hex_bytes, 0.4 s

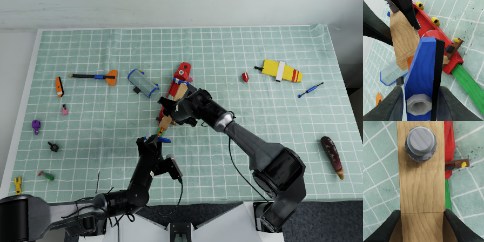R -37 784 322, -38 90 22, 79 43 -43, 30. L -81 770 222, 16 51 84, 35 77 -53, 25. Camera 928, 0 93 36, 100 0 0

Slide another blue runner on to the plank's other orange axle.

800800800800800800D57802800803800800800DFD
